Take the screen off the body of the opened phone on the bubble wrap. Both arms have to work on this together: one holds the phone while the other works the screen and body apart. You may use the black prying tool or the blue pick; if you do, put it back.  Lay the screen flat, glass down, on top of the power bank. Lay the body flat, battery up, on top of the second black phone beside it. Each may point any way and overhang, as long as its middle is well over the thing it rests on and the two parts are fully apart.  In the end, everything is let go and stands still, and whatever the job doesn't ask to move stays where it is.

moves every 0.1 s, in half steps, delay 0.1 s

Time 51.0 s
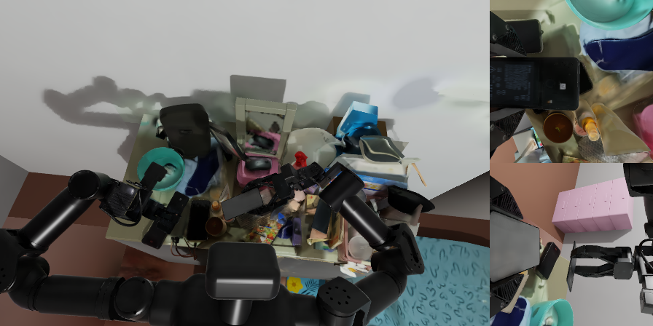C565 R505725317413542475472501596068e615714269 L442742311529595507585477452066e369683261

L525524517494488501490e505508521
L536538521494482499490e506510529
L541552520490478500490e509512531
L541562518488476502490e512514539
L539570516487474506490e514516542
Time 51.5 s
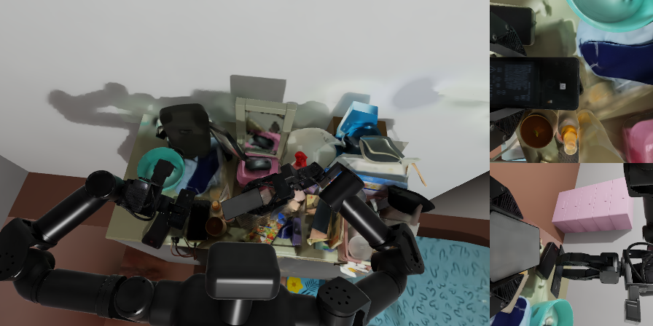C565 R505725317413542475472501596068e615714269 L450752317528596506592475470066e371686267

L536572511487472508490e515516544
L531574507489474510490e516514542
L522574501490476512490e518514540
L516568498490476512490e518514536
L511560492492480511490e517512532
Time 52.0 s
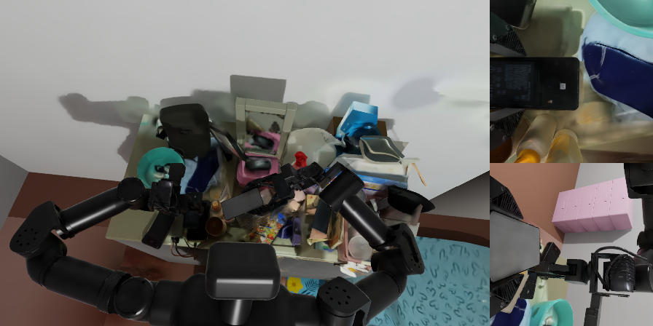C565 R505725317413542475472501596068e615714269 L456770321517598503598483498066e374689276

L506552489494484511490e514510526
L502538490495488509490e511508521
L501522494497494505490e506504513
L502510498e503502506
hold
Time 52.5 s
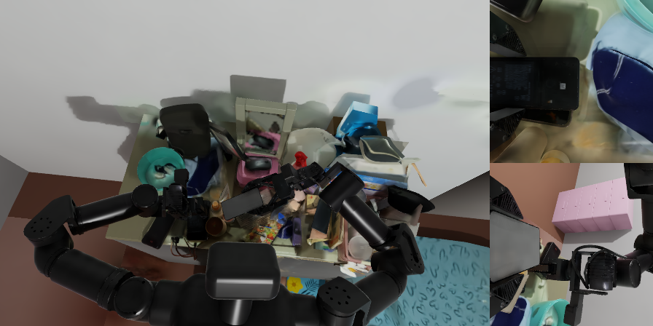C565 R505725317413542475472501596068e615714269 L457779319511599501599489507066e377691281

hold
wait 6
L500504500
L500506500
L502506498
L502506498
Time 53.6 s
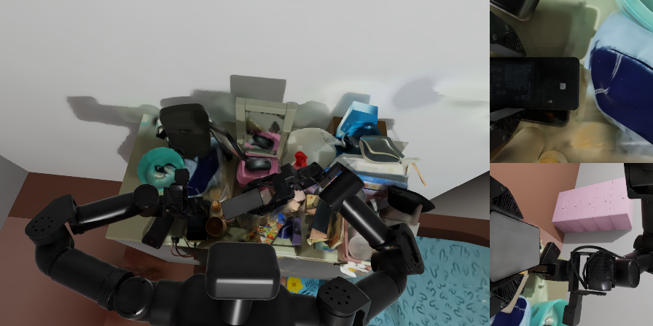C565 R505725317413542475472501596068e615714269 L457779319511599501599489508066e377691281

L499506496
L500504498
L500504498
L500506498
L499508496
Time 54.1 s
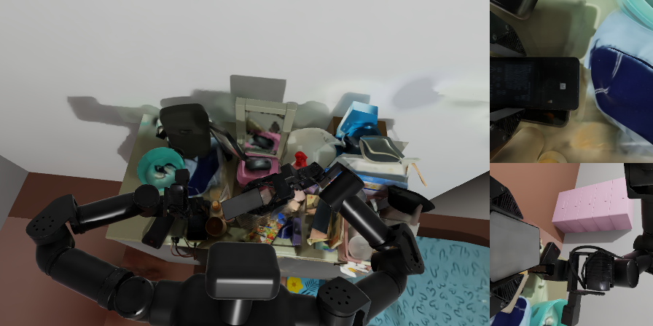C565 R505725317413542475472501596068e615714269 L457780319511599501599489508066e377692281

L500508498
L500500500
hold
hold
hold
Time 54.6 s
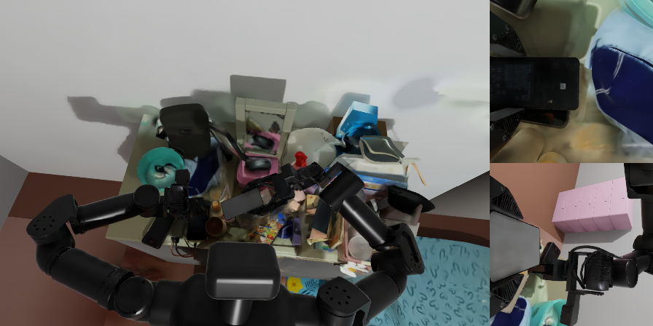C565 R505725317413542475472501596068e615714269 L457781319511599501599489508067e377692281

L500500500500500500514
L500500500500500500505
hold
hold
hold
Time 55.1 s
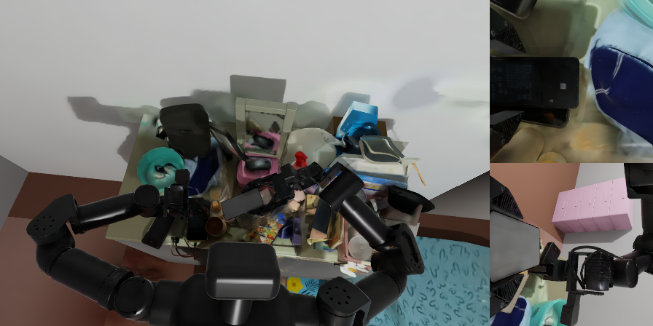C565 R505725317413542475472501596068e615714269 L457780319511599501599489508072e377691281

hold
L498486500
L496472501
L492432503502502500500
L488400502
L487386510510512497500
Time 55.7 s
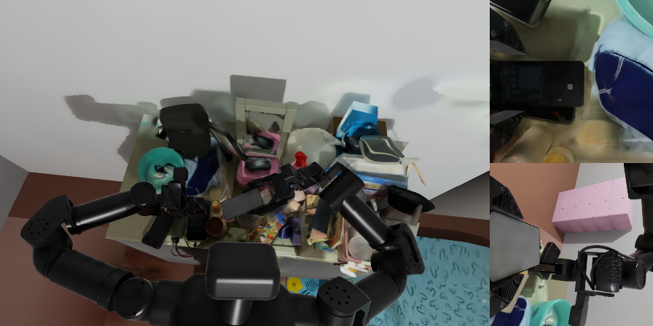C565 R505725317413542475472501596068e615714269 L456769318511599499599489507072e376689279

L488384512514522496500
L490384512514526496500
L492384511516528496500
L508392513523530492504
L510436513515516494500
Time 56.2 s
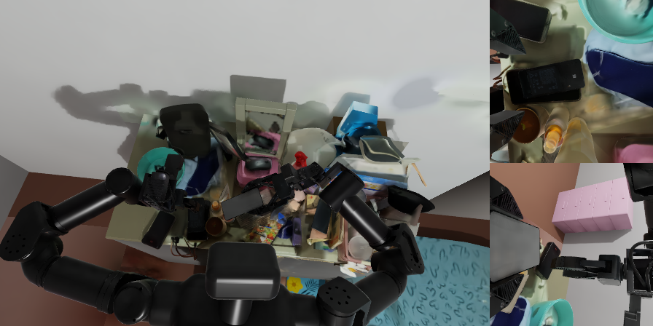C565 R505725317413542475472501596068e615714269 L454741318516598507597486480072e374680276

L505472503500504500500e517362489
L510444500500514502500e563242472
L513394508509524503505e597192449
L498354516517528506505e602202422
L469368525519514507500e583256407
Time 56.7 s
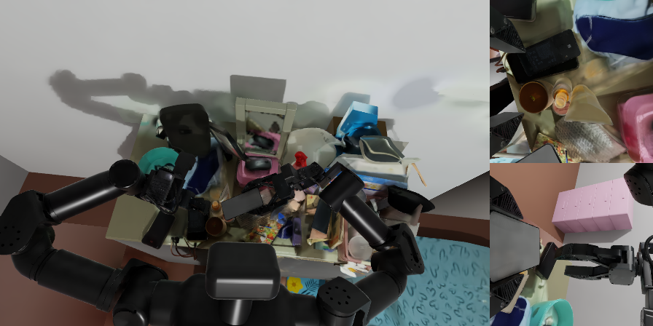C565 R505725317413542475472501596068e615714269 L466734315524597502590479462078e379662276

L454394529518500509500e560326404
L457430525515494508500e537400426
L479468519511496504500
L496496503
hold
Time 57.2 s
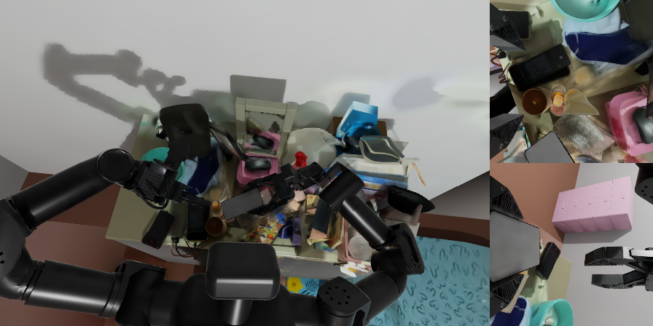C565 R505725317413542475472501596068e615714269 L460721318520598510591485461079e388637267

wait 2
L504502501502504500500e503498504
L517506508506512501500e508496515
L536512511510524502500e519494532
L556520512514538502500e527496544
L574522509516548502500e533498556
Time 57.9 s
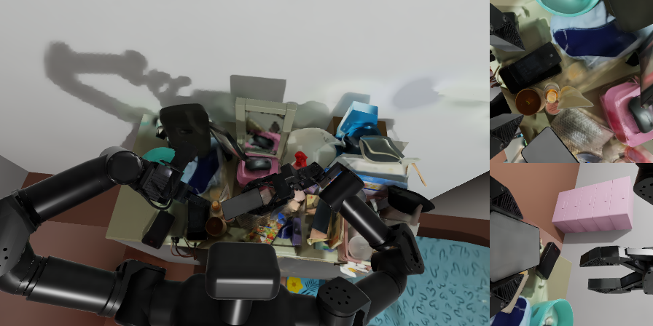C565 R505725317413542475472501596068e615714269 L467723321521597515583490445079e391637272

L591522500516554498500e536504563
L604520490515558494500e536510565
L608518478513560492500e536514565
L606512468509556491500e536518561
L594508464507548491500e532520554
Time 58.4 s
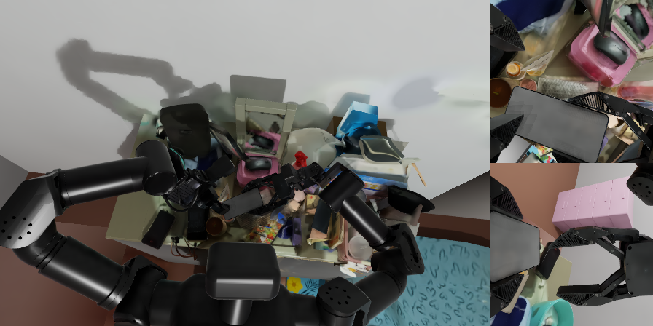C565 R505725317413542475472501596068e615714269 L491726320534593516545498411079e398638285

L574504469505538491500e524518541
L545502475501524494500e514512524
L518502487499510496500e506506511
L507502495
hold
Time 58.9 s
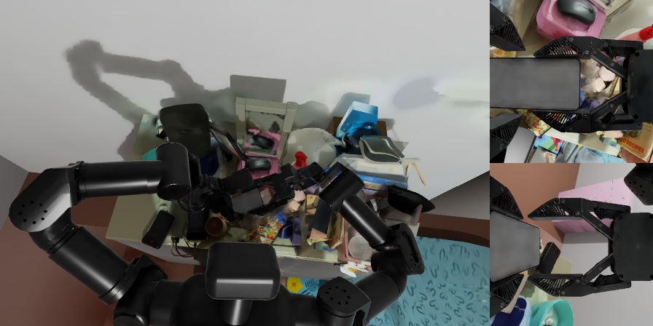C565 R505725317413542475472501596068e615714269 L501726316541591511527499404079e402640292

hold
hold
L502502500
L502504500
L502504500
L502506500
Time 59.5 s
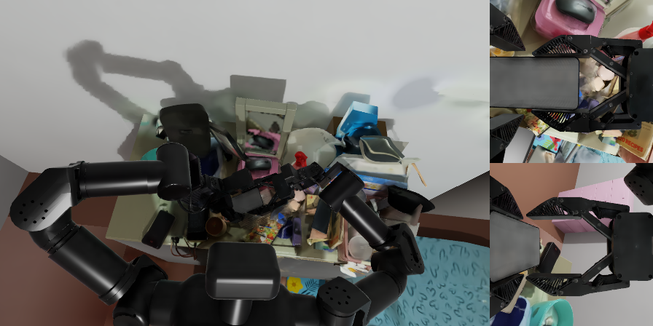C565 R505725317413542475472501596068e615714269 L502727316541591510527499404079e402641292

L502506502
L502506502
L502504502
L500504502502498500473
L500502502502498500473
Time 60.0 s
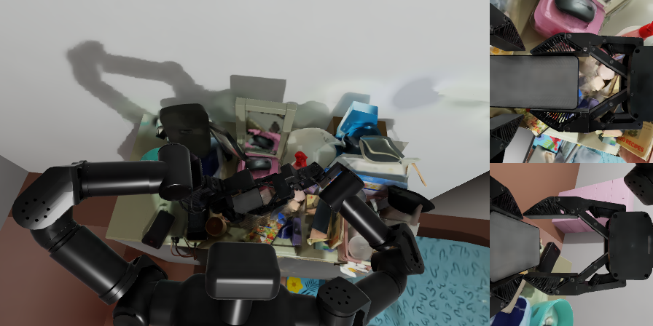C565 R505725317413542475472501596068e615714269 L502727316541590511528500404074e403641292

L498500498500500500479
L498500500498500500485
L498500500498500500485
L500500500500500500485
hold
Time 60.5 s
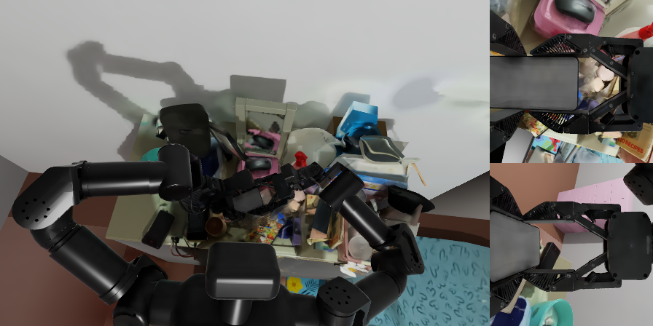C565 R505725317413542475472501596068e615714269 L502728316541590511528499404068e403641292

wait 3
R500502500500500500520
R500502500500500500520
R500500500500500500517
R500500500500500500507
hold
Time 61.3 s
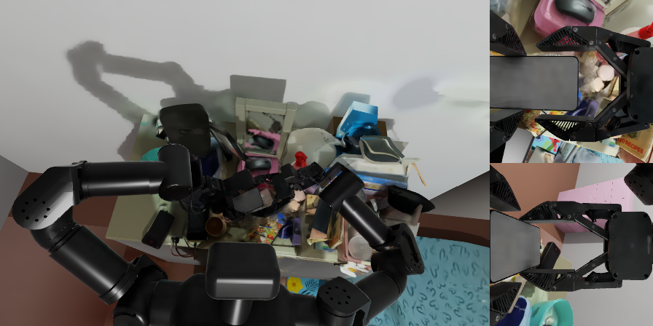C565 R505725317413542475472500596087e615714269 L502728316541590511528499404068e403641292

hold
hold
hold
R517478504500500500516
R534458509500500500516
R550436521502502500512
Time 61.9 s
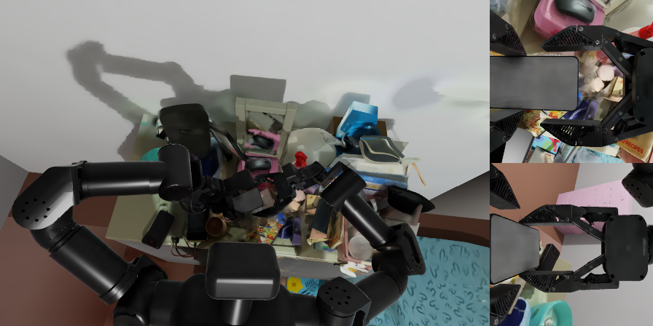C565 R508721317413542474472501596097e616712269 L502728316541590511528499404068e403641292

R558424522500502500505
R537450517
R512482510
hold
hold
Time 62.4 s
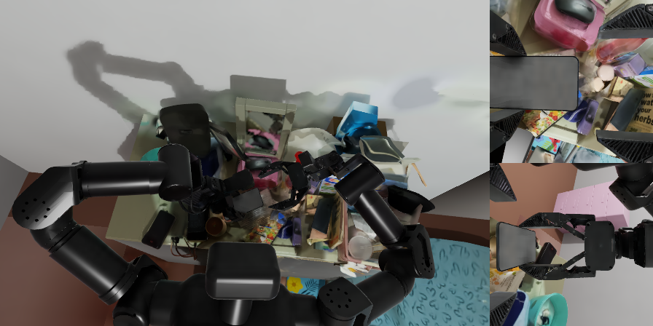C565 R515712320413542475473501596102e618707268 L502728316541590511528499404068e402640292

hold
L488504502499498504490e499498496
L456516507498492510490e496490488
L417528512495486519490e492480473
L379534514492480527490e488474461
L352530510489472532490e485470452
L334520499487466534490e481470442
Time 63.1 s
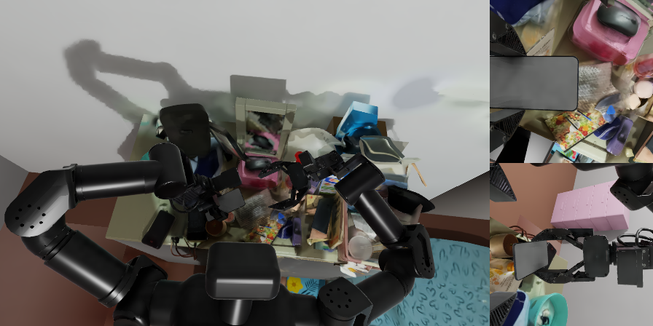C565 R515711320413542475473501596102e618707269 L478736317521597508541499409068e400637285

L330510485484464531490e478472435
L336502472484462527490e475476431
L350494460483462523490e475480431
L374490452484464517490e478486435
L403488450485470510490e479492442
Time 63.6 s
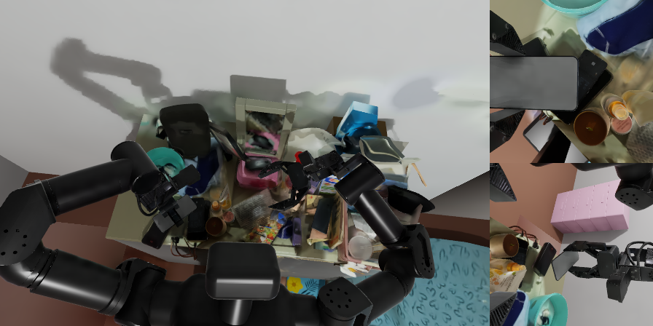C565 R515711320413542475473501596102e618707269 L438738307496600493568498426068e395632272

L433488457489478506490e483496456
L464492475494486503490e490498471
L489494492498492500490e496498486
L498496498
hold
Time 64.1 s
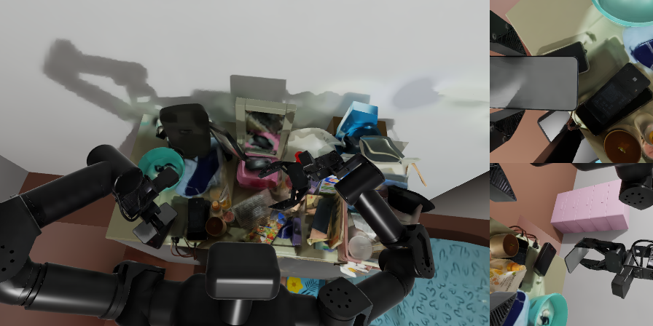C565 R515711320413542475473501596102e618707269 L429736301494599487576496435068e392632265

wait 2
L493516509504498497490e488512502
L480562527509488495490e465540507
L471616535515478492490e439574513
L468654519513470492490e427602513
L478662489507468493490e430614508
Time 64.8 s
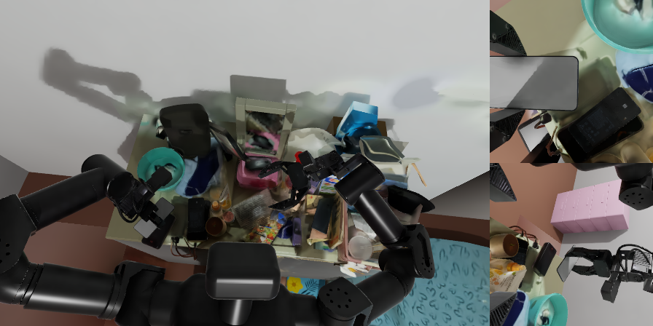C565 R515711320413542475473501596102e618707269 L422756310497600499584502446068e384642265

L491642469503470493490e446604502
L503594465499480494490e467570497
L505540477497492496490e486532500
L503510493
hold
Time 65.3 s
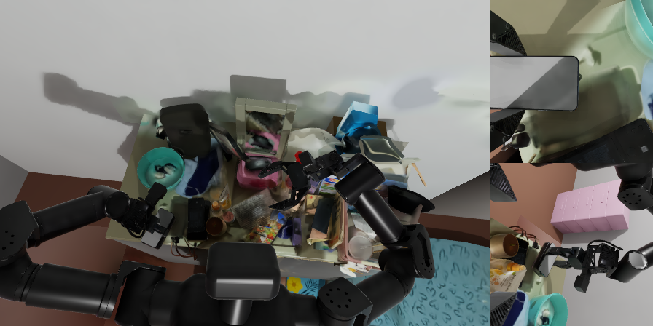C565 R515711320413542475473501596102e618707269 L420776305500600500591500458068e375658266

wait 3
L502502502
L502504500
L502506500
L500506500
L500504500
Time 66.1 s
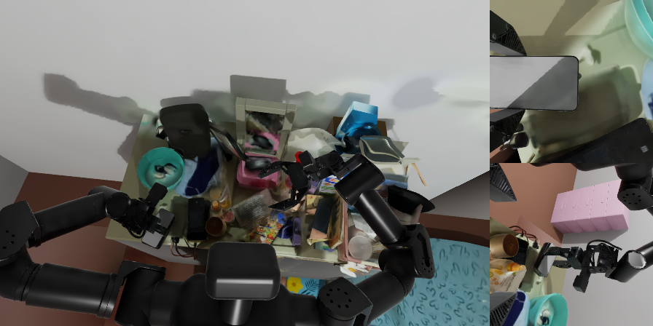C565 R515711320413542475473501596102e618707269 L421777305500600501591500458068e375659266

L500504500
L500506502
L500506500
L500506500
L500506500
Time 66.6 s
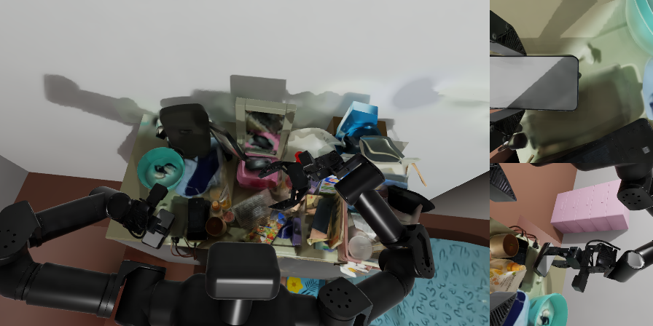C565 R515711320413542475473501596102e618707269 L421778305500600501591500458068e374660266

L500506500
L500500500
hold
hold
hold
L500500500500500500514
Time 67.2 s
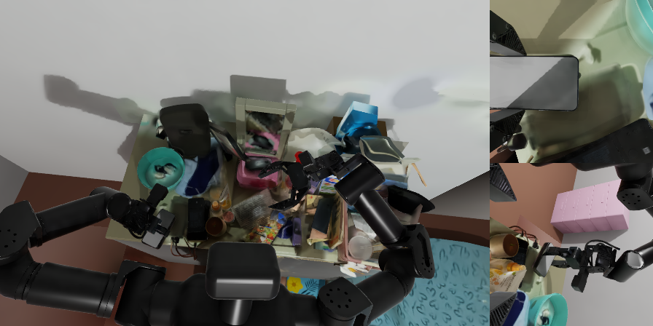C565 R515711320413542475473501596102e618707269 L421778305500600501591500458068e374660266

hold
hold
L500500500500500500495
L500500500500500500491
L500500500500500500492
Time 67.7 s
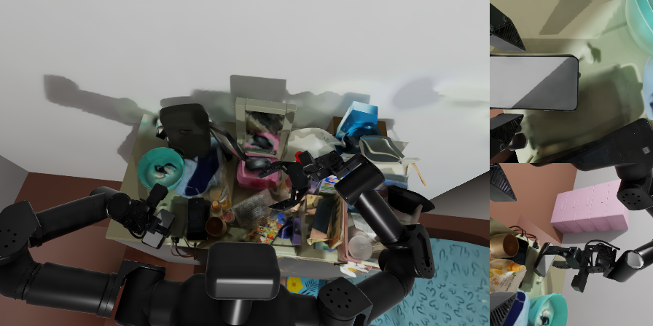C565 R515711320413542475473501596102e618707269 L421778305500600501591500458074e374660266

hold
hold
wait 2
L500486500
L500472500
L498442502500502502508
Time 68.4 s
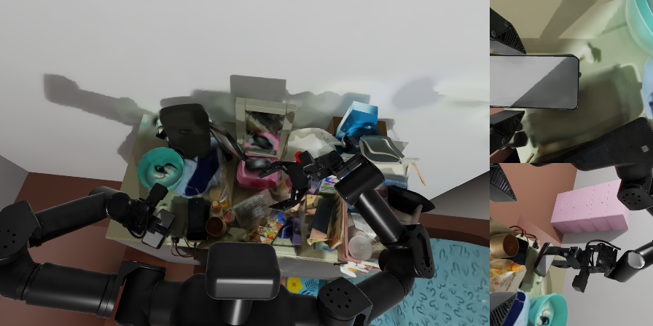C565 R515711320413542475473501596102e618707269 L421776305501600500591500459071e376656265

L496416503500502502509
L495398509504502501507
L496392511
L494434511
L494476513
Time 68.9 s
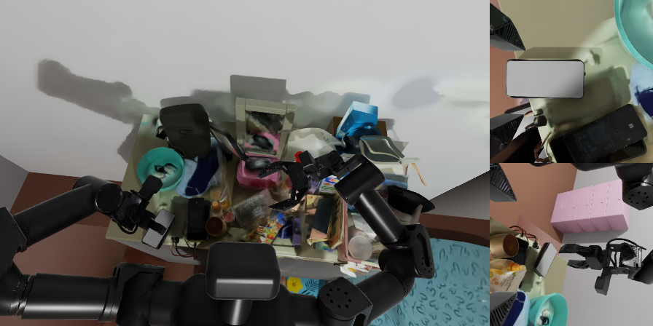C565 R515711320413542475473501596102e618707269 L421755305500600501591500458079e380644258

hold
hold
hold
hold
hold
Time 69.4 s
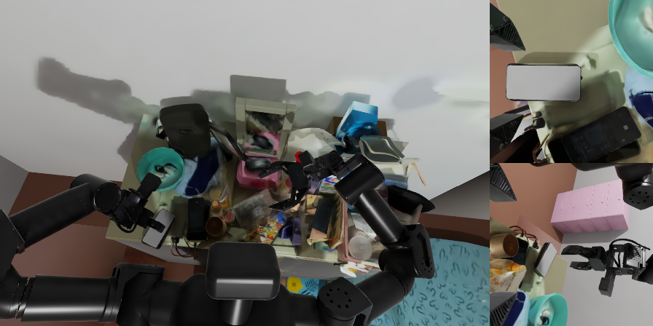C565 R515711320413542475473501596102e618707269 L421755305500600501591500458079e380643257

hold
hold
hold
hold
hold
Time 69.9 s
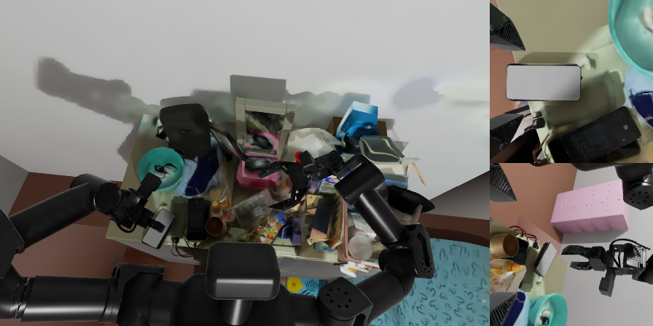C565 R515711320413542475473501596102e618707269 L421755305500600501591500458079e380643257

hold
hold
hold
